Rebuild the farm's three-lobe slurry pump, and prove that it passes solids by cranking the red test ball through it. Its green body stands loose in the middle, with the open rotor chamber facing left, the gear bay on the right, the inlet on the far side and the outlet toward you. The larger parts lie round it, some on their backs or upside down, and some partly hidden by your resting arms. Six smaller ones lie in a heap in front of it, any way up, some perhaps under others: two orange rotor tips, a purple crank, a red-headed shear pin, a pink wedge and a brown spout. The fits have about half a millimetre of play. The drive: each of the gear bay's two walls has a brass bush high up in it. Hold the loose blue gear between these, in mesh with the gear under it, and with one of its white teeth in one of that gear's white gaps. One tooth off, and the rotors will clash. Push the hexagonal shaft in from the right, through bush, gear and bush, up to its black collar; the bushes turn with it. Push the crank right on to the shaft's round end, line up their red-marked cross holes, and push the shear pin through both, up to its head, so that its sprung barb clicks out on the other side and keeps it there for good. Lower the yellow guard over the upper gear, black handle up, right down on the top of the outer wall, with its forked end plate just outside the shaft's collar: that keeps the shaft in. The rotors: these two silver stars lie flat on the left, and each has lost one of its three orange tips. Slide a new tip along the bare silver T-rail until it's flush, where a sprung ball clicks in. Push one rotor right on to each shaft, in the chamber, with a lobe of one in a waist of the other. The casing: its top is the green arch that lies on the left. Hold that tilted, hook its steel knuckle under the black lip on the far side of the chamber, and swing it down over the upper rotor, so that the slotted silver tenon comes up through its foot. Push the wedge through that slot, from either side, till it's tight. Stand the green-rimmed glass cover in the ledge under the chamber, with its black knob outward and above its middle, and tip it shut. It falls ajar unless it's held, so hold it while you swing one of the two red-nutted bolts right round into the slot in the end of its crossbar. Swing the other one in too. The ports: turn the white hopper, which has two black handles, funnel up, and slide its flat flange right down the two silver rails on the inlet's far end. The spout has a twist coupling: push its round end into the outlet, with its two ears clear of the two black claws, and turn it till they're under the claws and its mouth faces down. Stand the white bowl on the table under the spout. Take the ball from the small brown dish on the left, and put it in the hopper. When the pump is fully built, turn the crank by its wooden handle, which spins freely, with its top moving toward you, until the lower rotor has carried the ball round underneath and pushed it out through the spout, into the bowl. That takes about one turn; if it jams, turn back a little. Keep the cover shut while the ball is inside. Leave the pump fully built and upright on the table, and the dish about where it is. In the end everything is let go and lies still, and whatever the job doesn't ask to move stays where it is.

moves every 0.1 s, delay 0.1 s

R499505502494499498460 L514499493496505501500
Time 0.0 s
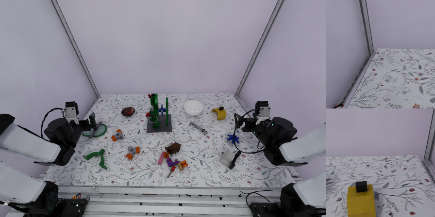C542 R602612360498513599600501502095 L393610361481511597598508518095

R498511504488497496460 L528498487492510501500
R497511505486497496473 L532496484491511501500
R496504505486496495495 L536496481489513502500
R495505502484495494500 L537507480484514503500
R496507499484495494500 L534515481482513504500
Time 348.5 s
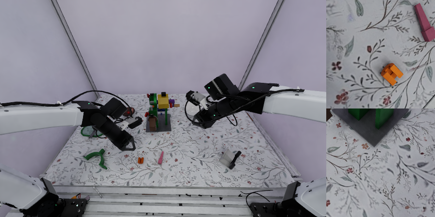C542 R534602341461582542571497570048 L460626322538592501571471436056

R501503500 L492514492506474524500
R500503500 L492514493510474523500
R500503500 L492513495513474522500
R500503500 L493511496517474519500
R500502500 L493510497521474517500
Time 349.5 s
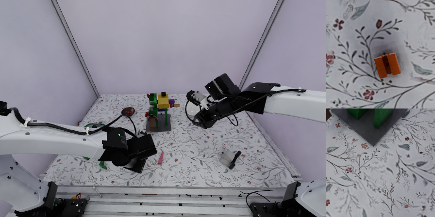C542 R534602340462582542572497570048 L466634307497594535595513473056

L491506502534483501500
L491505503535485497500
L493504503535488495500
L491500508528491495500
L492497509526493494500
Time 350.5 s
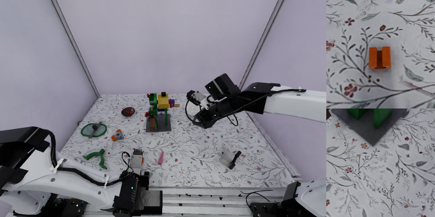C542 R534602340462582542572497570048 L470640300497567574600507498056

L494495506522500494500
L493496504520500495500
L492494507517500497500
L491492510514500499500
L491491511512500501500
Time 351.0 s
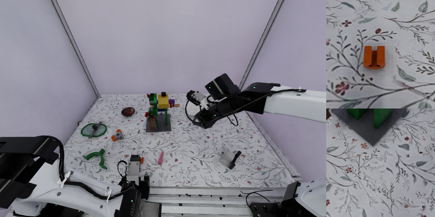C542 R534602340462582542572497570048 L471641299502559581600498499056

L490492510511500503500
L490492510510500503500
L490493509509500504500
L492494507507500503500
L496495504505501502500
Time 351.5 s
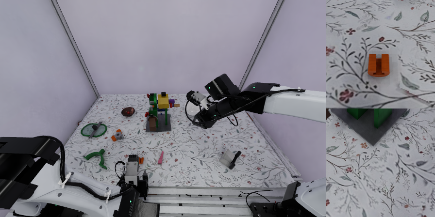C542 R534602340462582542572497570048 L469640301502554584600498499056

L498497502503501502500
L498498501
hold
hold
hold
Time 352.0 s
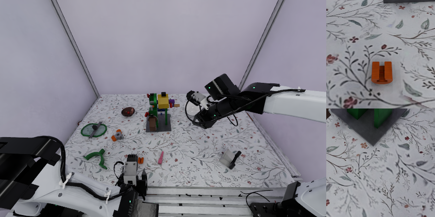C542 R534602340462582542572497570048 L468638302501550586600499499056

hold
L501506510500499501500
L502510518500499502500
L503513523
L503514523500499501500
L506512518
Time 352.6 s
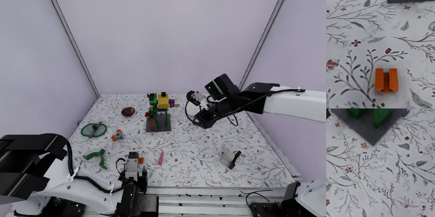C542 R534602340462582542572497570048 L467641306498551586600503501056

L508510514
L508508511
L507507510
L506507510
L505508510
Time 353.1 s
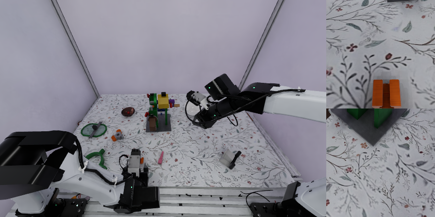C542 R534602340462582542572497570048 L468644311498551586600504500056

L504508510
L505508508
L505505506
L505503504
L505502503
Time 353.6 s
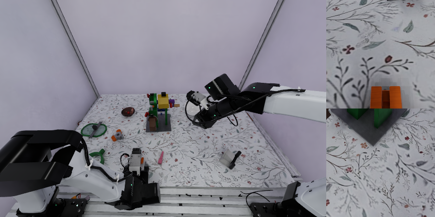C542 R534602340462582542572497570048 L468646313498550586600504500056

L504502503
L503502503
L503502502
L502502501
L501502500
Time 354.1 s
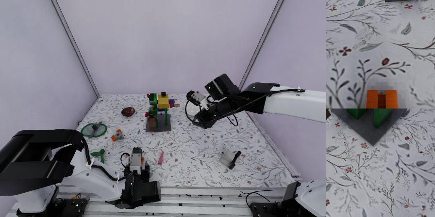C542 R534602340462582542572497570048 L468646313499550587600502500056

hold
hold
hold
hold
L500501499499500501460
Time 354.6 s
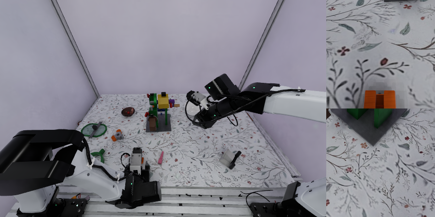C542 R534602340462582542572497570048 L469646314499550587600502500056

L500501499499500500460
L500501499499500500460
L500501499499500500476
L500501499499500500476
L500501499499499500476
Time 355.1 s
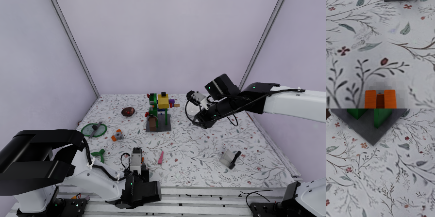C542 R534602340462582542572497570048 L469647314499550587600502500025

hold
hold
hold
hold
hold
hold
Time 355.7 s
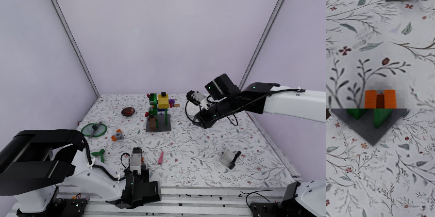C542 R534602341462582542572497570048 L468647314498550586600502501025

hold
hold
L501485500
L500470500
L495464507494495498490
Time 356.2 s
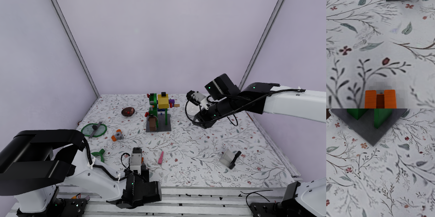C542 R534602341462582542572497570048 L468646313497552586600504501025

L491460514491490494490
L487467521488484492490
L480479522486482492490
L477487519484481493490
L478490517484481492490
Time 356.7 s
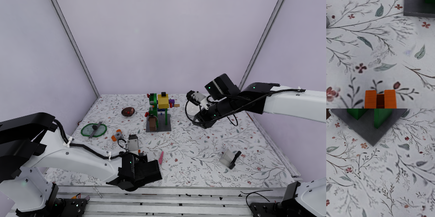C542 R534602341462582542572497570048 L465638320488563577599498517025

L481487517485481490490
L483485518486481489490
L484484518486481488490
L484484518486481488490
L485485517487481487490
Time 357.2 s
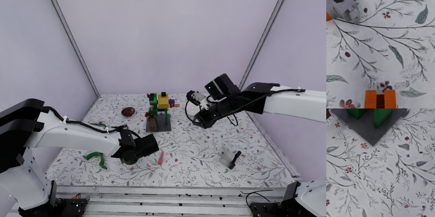C542 R534602341462582542572497570048 L457637327476579557590496543025

L485485516488481487490
L485485515488480486490
L486484516489480486490
L486485516489480486490
L487486516489480486490
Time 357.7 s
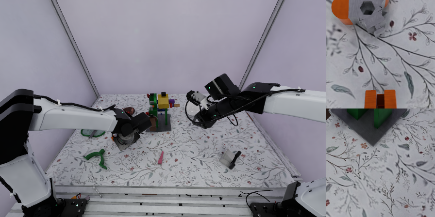C542 R534602341462582542572497570048 L450635335476590535574493567025

L486489515489480486490
L486491515489480487490
L486495516488480487490
L487498516488481488490
L492499510492487491490
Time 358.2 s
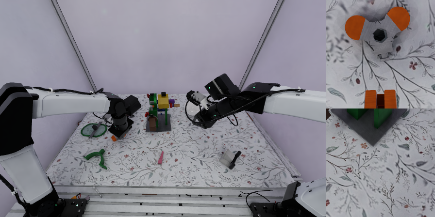C542 R534602341462582542572497570048 L444631343485597517550493586025

L494501508493489492490
L496502506495491492490
L496502510495490492490
L495501510497492494490
L498502507499496496490
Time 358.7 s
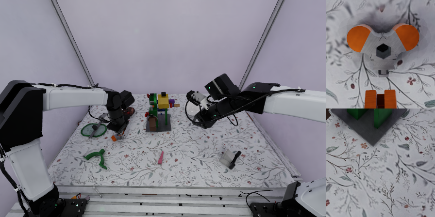C542 R534602341462582542572497570048 L441633347493600506536497593025

L502504503
L502505502
L501508502
L500510501
L500510501
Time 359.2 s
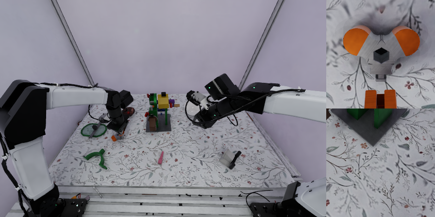C542 R534602341462582542572497570048 L441634348495600504533498594025

L499508500
L499506500
L499504500
L498504500
L498503499
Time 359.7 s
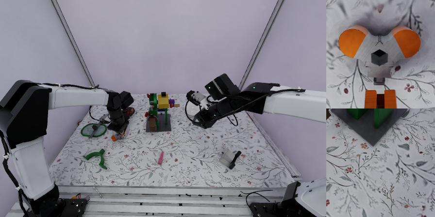C542 R534602341462582542572497570048 L441636348495600504533497594025

L498503499
L498502499
hold
L500498502
L500498502
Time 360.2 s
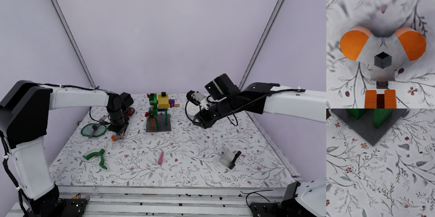C542 R534602341462582542572497570048 L441637348495600504533498594025

L499498501
L499498501
L499498500
L499498501
L499498500
L499498500
L499500501500499501490
L499502501
L499504501499499501490
L499506501498499502490
L499508501
L499509501497500502490
L500511502497500502490
L500511502497500502490
L501509503
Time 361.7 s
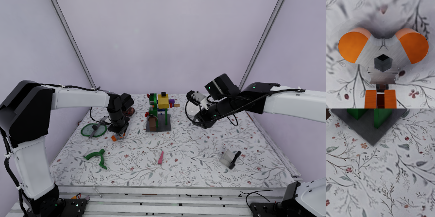C542 R534602341462582542572497570048 L441639348494600503533499594025

L501507503
L501507503
L501507503
L501507503
L500506503
L500503501
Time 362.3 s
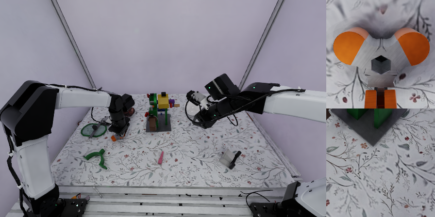C542 R534602341462582542572497570048 L441640348493600502533500594025

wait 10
L500502500500497496490
L500503501500495491490
L500502501499495487490
L500502501498496484490
L500502501497498483490
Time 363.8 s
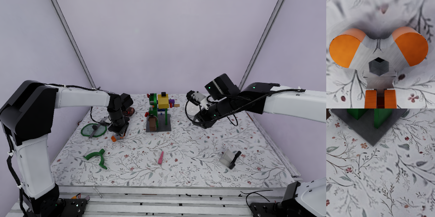C542 R534602341462582542572497570048 L441640349499600500530500595025

L501502500497500483490
L501502500497502483490
L501502500498502484490
L501502499498503484490
L502502499498503484490
